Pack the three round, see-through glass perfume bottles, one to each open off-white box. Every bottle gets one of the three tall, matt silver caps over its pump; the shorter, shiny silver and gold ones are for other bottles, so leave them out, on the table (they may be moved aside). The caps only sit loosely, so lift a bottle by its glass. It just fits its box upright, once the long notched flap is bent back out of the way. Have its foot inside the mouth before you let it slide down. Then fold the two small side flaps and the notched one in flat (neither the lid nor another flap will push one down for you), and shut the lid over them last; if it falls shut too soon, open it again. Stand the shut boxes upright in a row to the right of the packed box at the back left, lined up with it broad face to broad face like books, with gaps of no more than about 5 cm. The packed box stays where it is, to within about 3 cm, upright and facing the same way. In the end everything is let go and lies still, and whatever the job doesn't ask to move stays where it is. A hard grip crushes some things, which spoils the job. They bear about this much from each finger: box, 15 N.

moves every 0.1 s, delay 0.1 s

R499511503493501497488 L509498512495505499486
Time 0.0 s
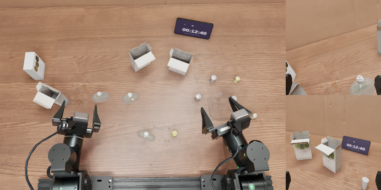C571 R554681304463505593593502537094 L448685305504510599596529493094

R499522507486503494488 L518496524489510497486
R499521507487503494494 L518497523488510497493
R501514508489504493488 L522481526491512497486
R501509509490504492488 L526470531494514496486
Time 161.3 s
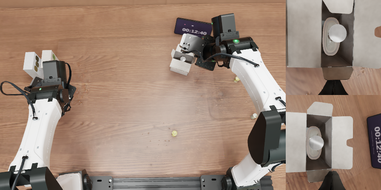C571 R543694354472588539532471590000 L426701315473592527539485591000

R490523503496502497500 L482495514
R495527500495503497500 L486502508
R497532496494502497500 L489508504500502500500
R500532495495502498500 L493510502
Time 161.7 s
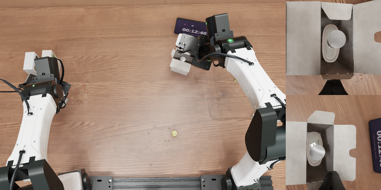C571 R541695355472588538532471590000 L422701317473592528539484591000

R503534494495501498500 L496515499
R503527492495501498500 L498517497497500500500
R502516493496501498500 L499517496497499501500
R501499495497500499500 L498508497500499501500
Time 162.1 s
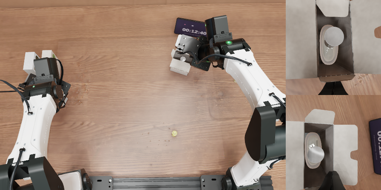C571 R541697355472587539532470590000 L422703318474592529540483590000

R500484497498500500500 L497500498502499502500
R499479501 L497497498502498502500
R499478507504499506500 L497481501503499503500
R502485504503498510500 L495468503504499503500
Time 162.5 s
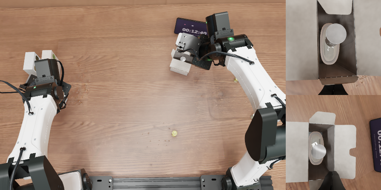C571 R541693354471588537532472591000 L422704317474592529540483590000

R503490503501498509500 L494464506505499504500
R502501502499496513500 L495463512509498509500
R500511501498494517500 L497469509510497513500
R499513500497495514500 L496478506508497511500
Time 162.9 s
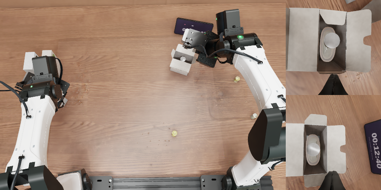C571 R543690356462584539534474590000 L422697317471591530541483590000

R498516496496494515500 L494485502508494514500
R497518496495493518500 L495493498507493517500
R497515496496493519500 L497497495506493517500
R497514495496493517500 L494496493505493516500
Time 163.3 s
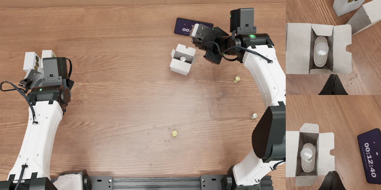C571 R545687358447575540534476591000 L424693319459583537542481589000

R494513493496493514500 L492494495505493514500
R493514494496494512500 L493493495505494512500
R495517495496495509500 L494494496504495509500
R496521495495497506500 L495493497505495510500
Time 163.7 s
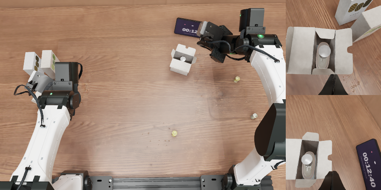C571 R545683358436566539533477592000 L424692318448576538541483589000

R496524495494498504500 L496491500507495511500
R497526495493499502500 L497490500507495513500
R498526495493499501500 L495492498506495511500
R499527496493500501500 L494494496504495508500
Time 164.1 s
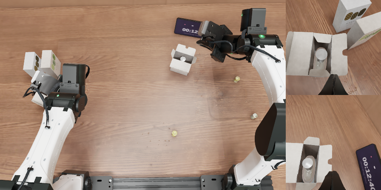C571 R544682358433563538532478592000 L424690320441569542541481589000

R499523496494500501500 L493496495502496505500
R500513497496500500500 L495497497502497503500
R500503499 L496498497501498502500
L497498497
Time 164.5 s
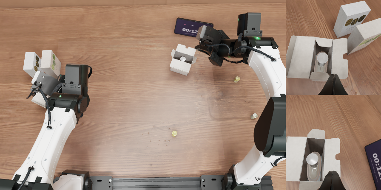C571 R544689357432565535532483593000 L424689319437566541540482590000

L497499498
L498500498
hold
hold
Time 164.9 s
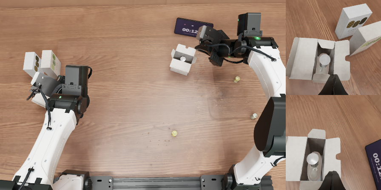C571 R544689357432565534532484593000 L423689318436565541539482590000

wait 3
R500499502
hold
R493499503501503492500 L502505500495503495500
R486499504502507485500 L503511500491505489500
R482497506503511479500 L503516499490505488500
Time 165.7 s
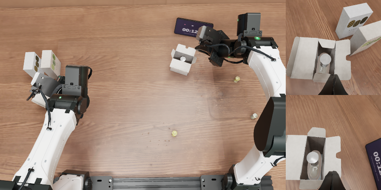C571 R544690357435567535532483593000 L423690318437567540539483590000

R480492506505513476500 L502517501493504490500
R485487508506515474500 L503514506497504494500
R489483511508517473500 L503513507499503496500
R490481512509518473500 L502512504498503497500
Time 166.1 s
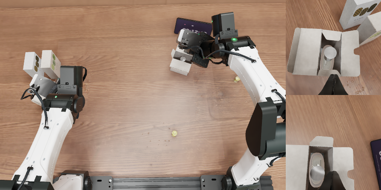C571 R535693357454581537532476592000 L423694317443573539539483590000

R490483512509518473500 L501512499496502498500
R491486512508518473500 L501510499496502498500
R492492513508519473500 L501509500496502499500
R493498512507519473500 L501508500497502499500
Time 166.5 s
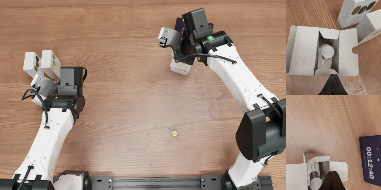C571 R527690358481587545533463587000 L423695318444573539540482590000

R493498511507518473500 L500508500497502499500
R491493512509518474500 L500506500497501499500
R490490513511517474500 L500504500
R489489513512516474500
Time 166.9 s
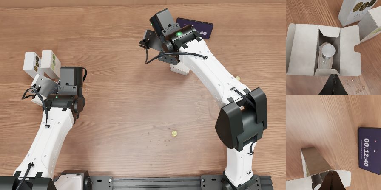C571 R521692359511589545530454584000 L423697318445574538541484590000

R488489513513516475500
R493489512513512483500
R498489512513509491500
R505497507510506496500
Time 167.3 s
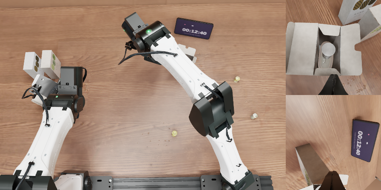C571 R516693360535582546526445579000 L423697318445575538541484590000

R505505505507504498500
R506514500503502497500
R507507498503502497500
R507502500504502498500 L500498501
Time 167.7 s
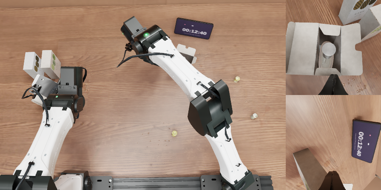C571 R517698361537580547527443577000 L423697317445575538541485590000

R506499501504502499500 L500498501
R506498500504502499500 L500498501
R505497500505501499500 L500498502
R505496500505501499500 L500498501
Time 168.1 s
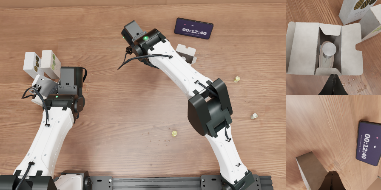C571 R517703361537580546527443577000 L423697317445575537541485590000

R506494500504501499500 L500498501
R505490501505502499500 L500498501
R505489501505502499500 L500498502
R505488501505502499500 L500498502
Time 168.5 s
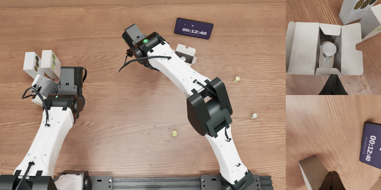C571 R517706361537581546527443578000 L423697317445575537541485590000

R505488501505501499500 L500498502
R505487501505501499500
R505486501505501499500
R504484502505502499500
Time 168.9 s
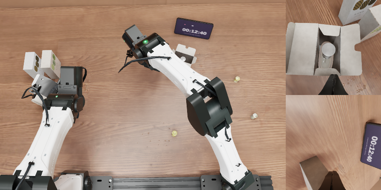C571 R517707361537581546527443578000 L423697318445575538541485590000

R504483502505501499500
R503484502505501500500
R502488501503501500500
R500495501
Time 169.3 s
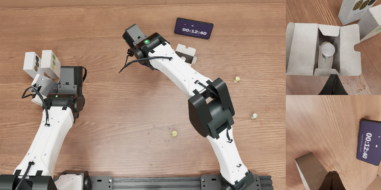C571 R518703361538579549527440576000 L423697318445575538541485590000

hold
R499503500
R499503500
R499503501
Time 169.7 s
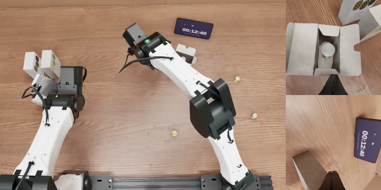C571 R518702361539578549527439575000 L423697318445575538541485590000

R499503501
R498503501
R499503501
R499504501
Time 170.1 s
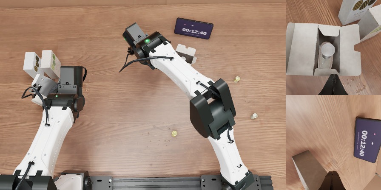C571 R518702361539578549527439575000 L423697318445575538541485590000

R500505500
R499505500
R500506499
R500506500
R504503498 L496501500
R507500497 L493502500499500499500
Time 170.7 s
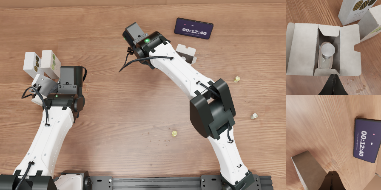C571 R518702361539578549527439575000 L423697318445575538541485590000

R510495495 L490504501
R512492494 L490506502
R512485495 L493509503498503499500
R512478496 L495511502498503499500
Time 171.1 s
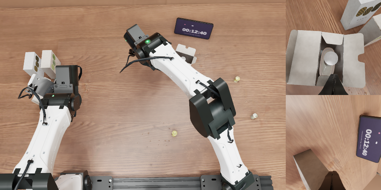C571 R520704361540578547527440576000 L420697318444574537538484591000

R511474495 L498515500497504499500
R511474495502499502500 L500518497497503499500
R509477496502499502500 L501518494495503498500
R507482496 L502518491494503498500
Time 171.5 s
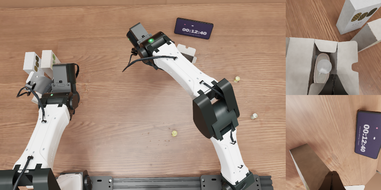C571 R522702360540578548528440575000 L418697321444573539539481590000

R505485496 L502514491495503498500
R504485496 L502512492496502499500
R504484497 L502512492496502499500
R504484497 L502512492496502499500
